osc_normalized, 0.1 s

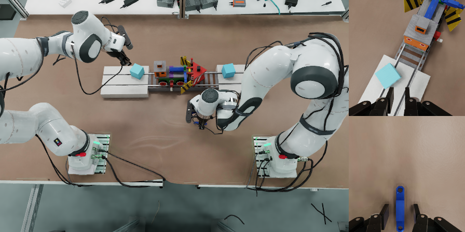R 151 -115 14, 0 1 -100, 99 -11 0, 43. L 398 280 264, 13 -28 -95, -90 -44 0, 21. Camera -248 14 1157, 36 2 -93, 1 -100 -2

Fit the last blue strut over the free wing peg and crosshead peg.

[0.000, 0.000, 0.000, 0.000, 0.000, 0.000, 0.02, 0.000, 0.000, 0.000, 0.000, 0.000, 0.000, 0.53]
